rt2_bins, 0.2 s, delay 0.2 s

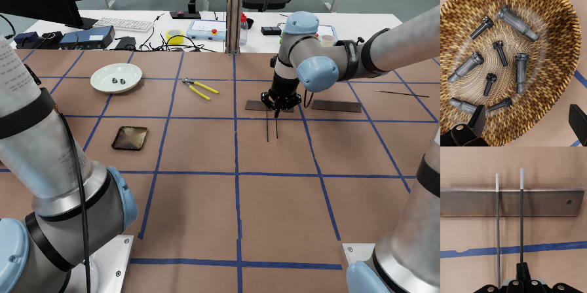R 535 -142 44, 12 -1 -99, -6 -100 0, 2. L 475 654 113, 0 0 -100, 67 -74 0, 88. Camera -90 41 591, 65 1 -76, 2 -100 1

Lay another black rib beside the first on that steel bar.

0 128 128 127 128 128 128 254 128 128 128 128 128 128 0
